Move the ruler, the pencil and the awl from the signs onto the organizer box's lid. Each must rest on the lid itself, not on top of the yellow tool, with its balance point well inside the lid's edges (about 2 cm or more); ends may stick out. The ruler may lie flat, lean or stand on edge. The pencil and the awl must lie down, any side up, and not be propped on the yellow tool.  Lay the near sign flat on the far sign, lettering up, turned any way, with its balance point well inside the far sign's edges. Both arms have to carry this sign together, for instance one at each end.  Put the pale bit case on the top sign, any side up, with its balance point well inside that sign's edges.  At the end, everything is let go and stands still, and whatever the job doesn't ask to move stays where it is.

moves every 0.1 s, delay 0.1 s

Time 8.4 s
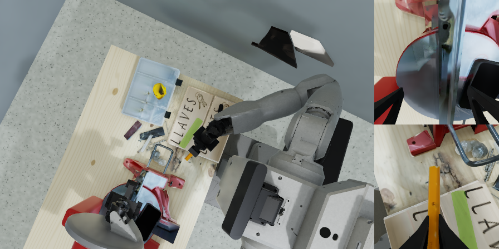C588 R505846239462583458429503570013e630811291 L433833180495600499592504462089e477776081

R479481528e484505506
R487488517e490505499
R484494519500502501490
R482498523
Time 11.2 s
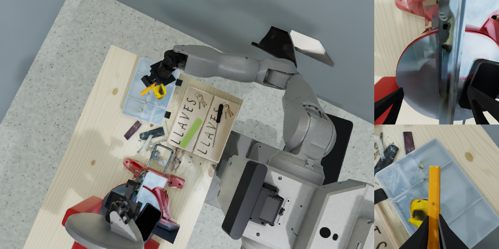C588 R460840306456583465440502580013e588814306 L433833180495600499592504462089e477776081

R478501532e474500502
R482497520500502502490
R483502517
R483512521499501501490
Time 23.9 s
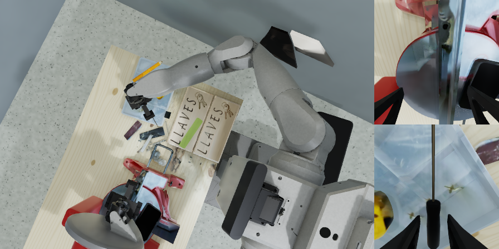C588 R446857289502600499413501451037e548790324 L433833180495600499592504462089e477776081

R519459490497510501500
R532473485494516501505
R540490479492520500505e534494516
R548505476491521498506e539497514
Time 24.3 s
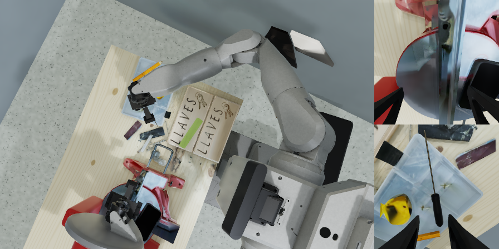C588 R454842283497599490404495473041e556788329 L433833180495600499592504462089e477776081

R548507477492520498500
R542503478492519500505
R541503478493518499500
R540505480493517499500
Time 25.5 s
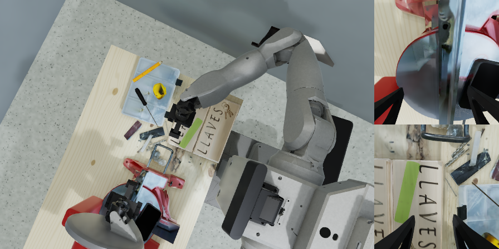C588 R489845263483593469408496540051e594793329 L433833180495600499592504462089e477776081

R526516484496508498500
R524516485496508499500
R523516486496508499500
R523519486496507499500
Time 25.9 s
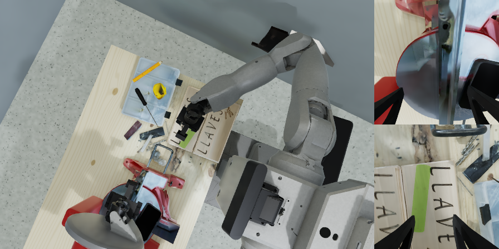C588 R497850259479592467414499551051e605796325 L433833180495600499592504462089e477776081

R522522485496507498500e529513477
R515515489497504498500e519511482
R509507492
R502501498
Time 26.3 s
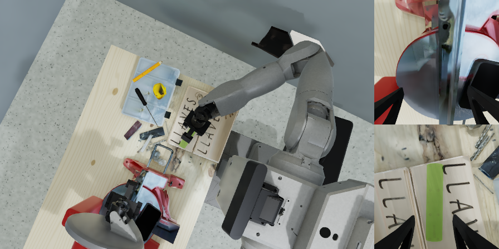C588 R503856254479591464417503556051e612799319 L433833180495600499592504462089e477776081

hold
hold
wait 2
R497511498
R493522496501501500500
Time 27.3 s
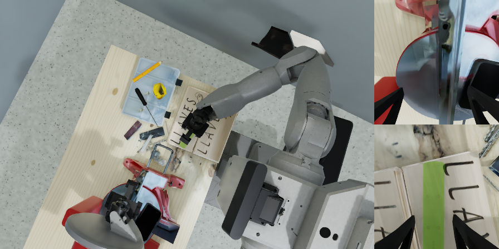C588 R501866254479592466418502557051e611803315 L433833180495600499592504462089e477776081

R498511499e504507490
R501512496
R503509496
R503505497
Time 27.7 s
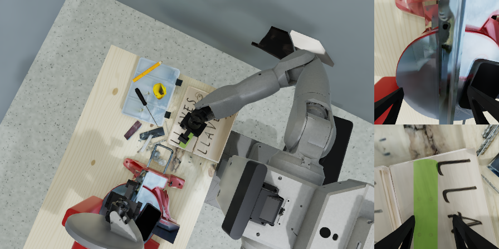C588 R499868255477591466418501557051e611805313 L433833180495600499592504462089e477776081

R503505497
R503505497
R503505497
R503505498
R503504498
R503505498
R503506498498501498500
R504506498498501497500
R504507498499500498472
R503506497500500499472
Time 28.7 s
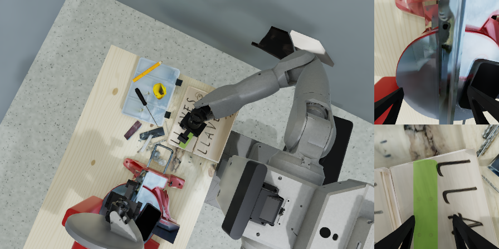C588 R500868254480591464418505557039e611805312 L433833180495600499592504462089e477776081

R500506500501500500485
R501506502
R501506502
R501506502
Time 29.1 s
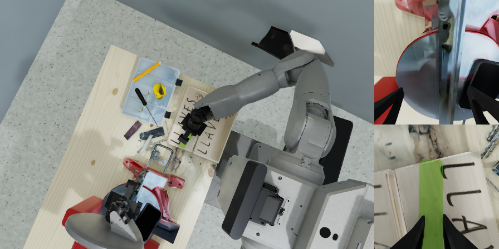C588 R499868253479591463418504556024e611805313 L433833180495600499592504462089e477776081

R501500502
R501494502
R501478501
R500464499
R499460500e500494507
R497463503e499496505
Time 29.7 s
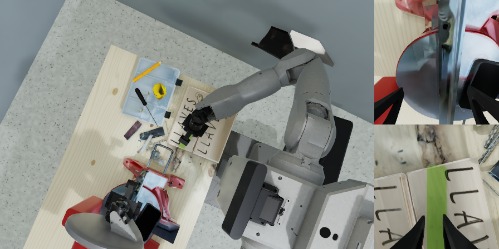C588 R500857253480591464418505557024e610804314 L433833180495600499592504462089e477776081

R499480499
R502494496
R502501498
hold
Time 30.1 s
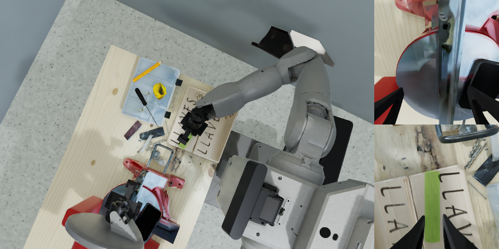C588 R499852253479591464418503557024e610803315 L433833180495600499592504462089e477776081

hold
R501501499500500500532
R501500500500500500532
R501500499500500500519
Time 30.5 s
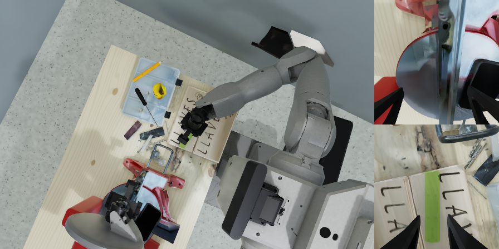C588 R499852253479591464418503557053e610803315 L433833180495600499592504462089e477776081

hold
hold
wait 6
R500513499
R501526498
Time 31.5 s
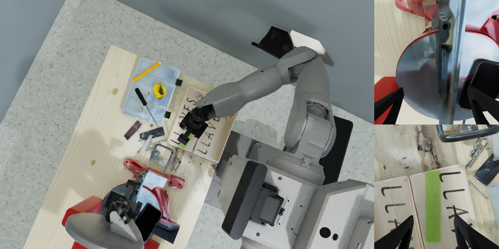C588 R499853253479591465418503557055e610804315 L433833180495600499592504462089e477776081

R502533497
R502532495499499499500
R500522496
R498515500e503508488
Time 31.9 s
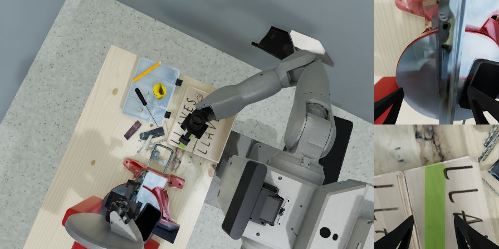C588 R501865252481591464417505556055e612806311 L433833180495600499592504462089e477776081

R498512501e504508488
R499513498
R500509499
R500503500
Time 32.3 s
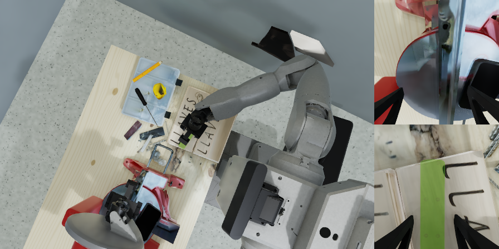C588 R500868253480591464417504556055e612808308 L433833180495600499592504462089e477776081

R501503500
R501503500
R501503500
R501503500
R501503500
R501503500
R500504500501500501495
R500505500501500502495
R501505500501500501471
R502504499501500500474
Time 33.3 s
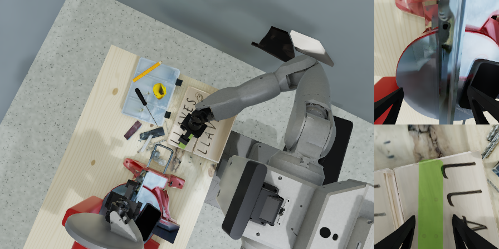C588 R500869252479591464417503556038e613808308 L433833180495600499592504462089e477776081

R500504501501500500487
R499504503501501501493
R499504503502501501493
R499504503502501500493
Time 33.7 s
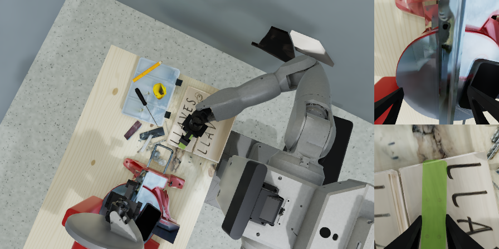C588 R500869252479591464417503556032e613808308 L433833180495600499592504462089e477776081

R499498502
R499492502
R499477503
R498462501e500496505
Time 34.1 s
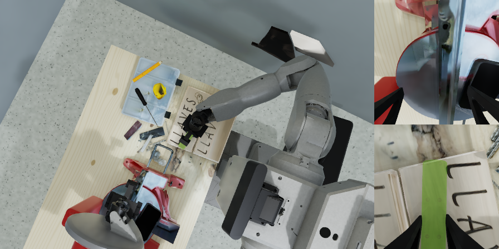C588 R501867251479591465418503557032e613808308 L433833180495600499592504462089e477776081

R497457501e500496505
R495461503
R499478500
R499491500
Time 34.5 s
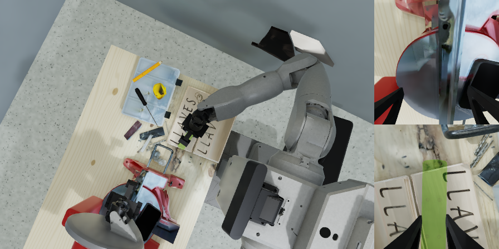C588 R501853251479591465417503556032e612807310 L433833180495600499592504462089e477776081

R498497502
R498498501
R498498501
R498498502
R498498501
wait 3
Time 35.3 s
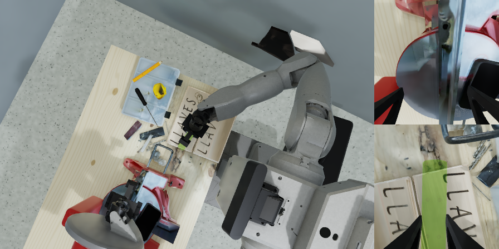C588 R500852252479591465417502556032e611806311 L433833180495600499592504462089e477776081

hold
R491492505500496500490
R482485509500492500490
R472483514501491502490
R469485517501491503490e470500510
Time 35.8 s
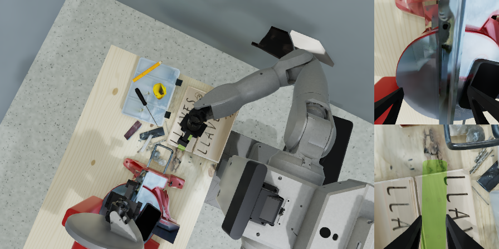C588 R495848254482591463413503549032e605805314 L433833180495600499592504462089e477776081

R473489514500490501490e471501506
R474491510500490501490
R471493510500489501490
R468494512500488502490
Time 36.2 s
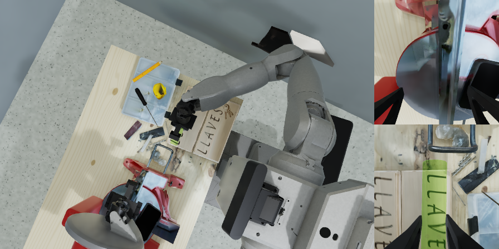C588 R487845259488591460406503535032e593804318 L433833180495600499592504462089e477776081

R467496515501488502490
R468497514501487501490
R466497513500486501490
R463497514500486501490
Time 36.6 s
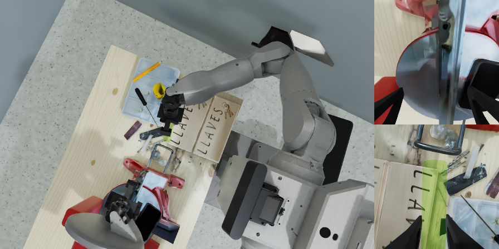C588 R475845265496591459401502516032e580803320 L433833180495600499592504462089e477776081

R463497515500485501490
R463497514500485501490e457487505
R463497514500485501490e456484506
R461496516500484501490e454483504
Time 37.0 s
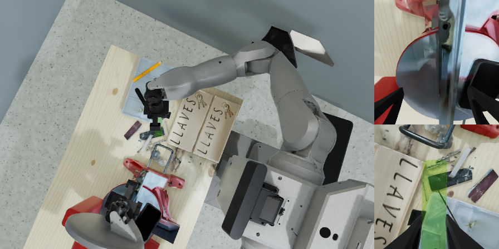C588 R463846269505591459400503495032e564800320 L433833180495600499592504462089e477776081

R458495520501484501490
R457494517500484502490
R459495513500484502490e454481497
R464499511500484500490e455477498
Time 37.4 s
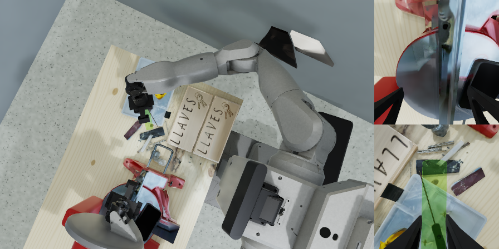C588 R448845276512591461404501473032e548794320 L433833180495600499592504462089e477776081

R464502515500483500490e454477495
R459502519500484501490e453478490
R466510512500491502490
R477521505
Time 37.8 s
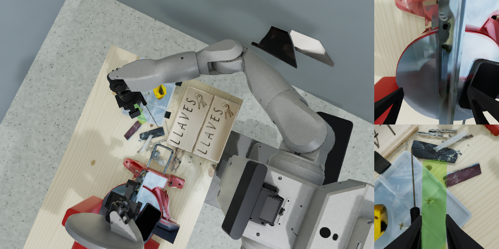C588 R435847283519591464411501455032e534788317 L433833180495600499592504462089e477776081

R491527499
R500529499e492497496
R501520498e494494501
R498510502
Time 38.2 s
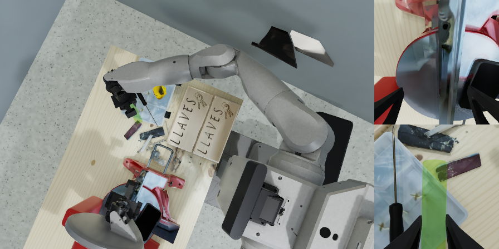C588 R435860281521591464411503454032e529788314 L433833180495600499592504462089e477776081

R494501503
R496502500
R499504499500500500517
R500503499500500500517e498496502
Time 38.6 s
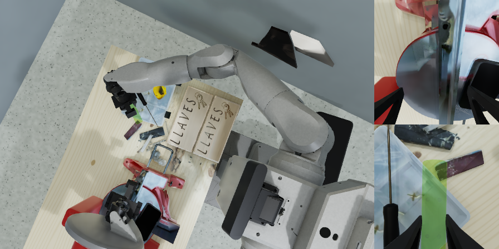C588 R433859283520591464411502455035e528787314 L433833180495600499592504462089e477776081

R500502500500500500512e499495503
hold
R499498500
hold
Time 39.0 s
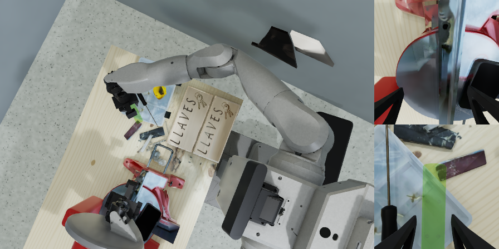C588 R433860282520591464411502454047e528786314 L433833180495600499592504462089e477776081

hold
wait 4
R502486500 L509493504501503500500
R505472500500502500500 L519485508502507501500
R515467502500504500500 L528483511502510501500
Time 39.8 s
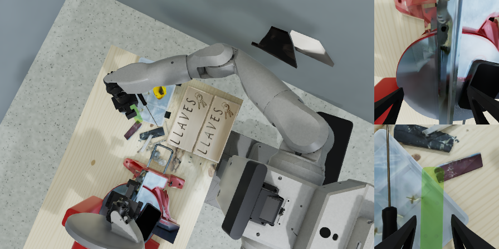C588 R434856280520591464411502454047e530785317 L436830182495600500591505458089e477776081

R522469509501506501500 L529485510502511501500
R531479512501507500500e533484533 L528489511503512501495
R535485510500507499500e534483532 L527491511503512501495
R538493511501507499505 L526496510503512501490e500494496
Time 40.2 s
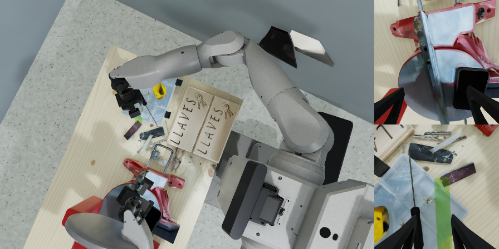C588 R444845282516591462407500463047e540780327 L448825187494600505582507444084e478774079

R538497510501507500505 L525500509503513501493e501495496
R541501507500507500500 L524500508503514501490
R544504507500508499500 L522499510504513502493
R544505507500508499500 L525503510504513502489
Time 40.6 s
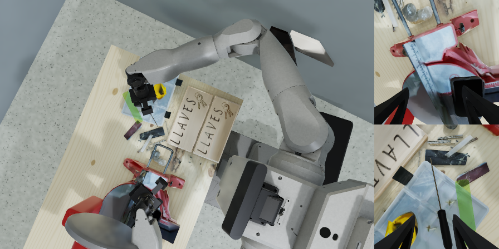C588 R458843285511591461404500473051e555777336 L457825191494599511570512430070e478774078

R544504508500507499500 L528507510504514501493
R543502507499507499505 L528506510503514501489
R542502507500508499505 L527506510503513501493
R543503508500508499505 L526505511504514501489
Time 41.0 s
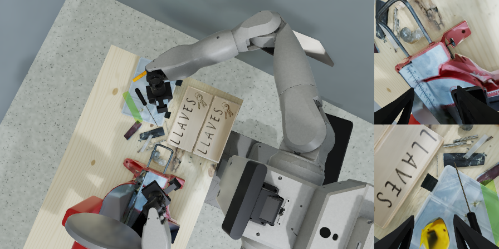C588 R473843287506591459401499483055e571773342 L468827195494599516555517418056e480775078

R543503507500507499500 L527505512504514500493
R543503507500507499500 L526505511504513501490
R542502507500507499500 L526505511504513501493
R542502507500507498500 L527505511503513501490
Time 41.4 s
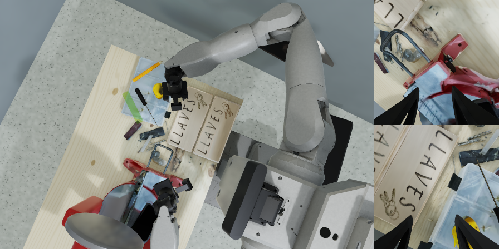C588 R488844289502591458400499493058e586767345 L478830199496597522538522410042e481778079

R541502507500508498500 L526505511503513501493
R540502506500507499505 L526504512504513501490
R541502506500507499505 L525504511504513501493
R541502507500507499505 L525504511504513500490
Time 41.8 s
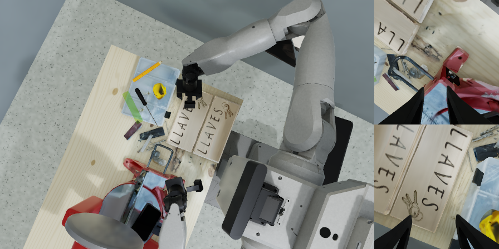C588 R502844291497591458400499504062e600758348 L488832203499596527521526406028e482781080

R541502507501507498500 L525504512504513500493
R541502507501507498500 L524505511504513501490
R541502505500507499500 L525506511504513501494
R543503506500507499500 L525507511503513501491
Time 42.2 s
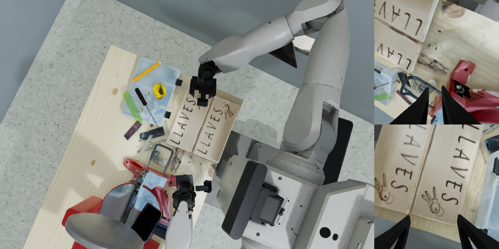C588 R516844293492591458401498514064e612746348 L497834207503595531503531405015e483784083

R545505507500507498500 L524508512504513501494
R548510507500509498506 L525512514505515501488
R551514506500510499506 L525516514504516501492
R549524505499509498500 L524526516503513500500
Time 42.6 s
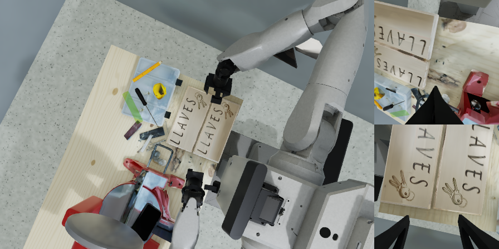C588 R532847296486591460404497527069e621735347 L508839212509593535482536408000e484789086

R543532505499508498500 L522533519503509500500
R529533505500507498500 L518540517502508500500
R521530501499505499500 L515542516502508500500
R510517499 L509535513501506500500
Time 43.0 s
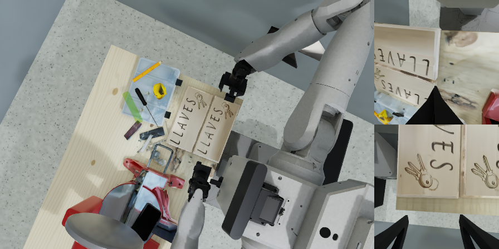C588 R546859298484591461407499536069e625730346 L514853219512592537470539413000e486796092

R504507499 L507528510501504500500
L504514506
L503505502
hold
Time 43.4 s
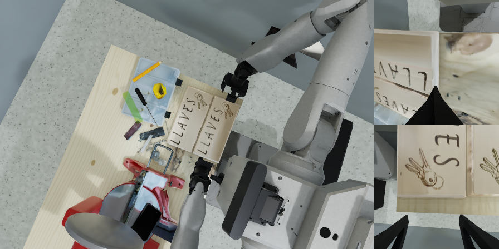C588 R546861298484591461407499537069e624732346 L516861221513592537468540414000e487799095

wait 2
R501509497 L502509500
R500518495 L502518499
R500522494 L503522499
R500521494 L502520499
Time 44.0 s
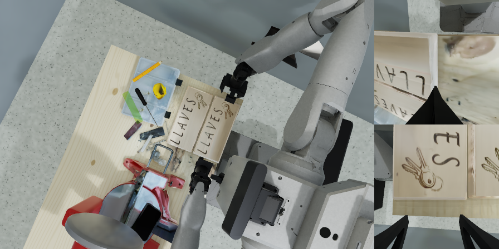C588 R545865297483590460407499537069e623736346 L516866221513592537467540414000e488800095

R501516497 L502514501
R501512499 L502511501
R500507496 L503506505
R499504492 L504502508
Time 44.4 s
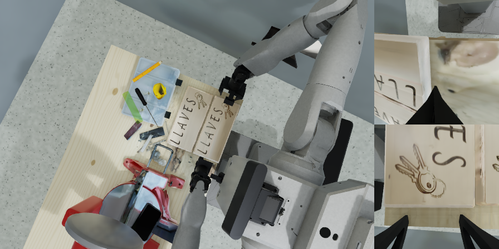C588 R545870296483590460407499537069e622740346 L517870222513592537467540414000e489802097

R497501488 L506499513
R496500485 L507498515
R495499482 L507496517
R495499479 L509493520
